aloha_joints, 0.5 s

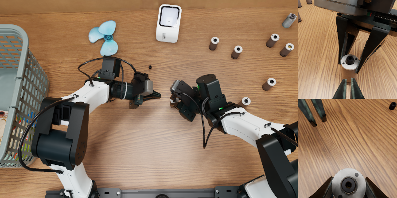R joints 23 96 39 8 -25 -27, 321 -40 57, 38 62 -69, 85 -52 0, 30. L joints -12 112 59 -16 66 67, 327 24 99, -4 -93 -37, -100 4 1, 3. Camera 33 29 902, 33 3 -94, -1 -100 -4
[-0.203, 1.949, 1.034, -0.271, 1.156, 1.176, 0.03, 0.402, 1.671, 0.675, 0.134, -0.440, -0.466, 0.32]

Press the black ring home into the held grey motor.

[-0.245, 1.980, 1.016, -0.160, 1.152, 1.086, 0.02, 0.403, 1.722, 0.659, 0.197, -0.463, -0.487, 0.19]
